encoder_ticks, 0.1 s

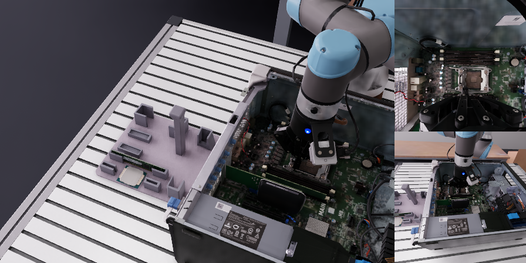R joints 60 -96 142 -137 -91 -30, 350 -59 57, 0 -2 -100, 0 100 -2, 0. Camera 950 -21 828, -58 -27 -77, -41 91 0
2726,955,3665,486,1008,1704,0

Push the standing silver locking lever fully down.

2711,913,3664,516,986,1688,0
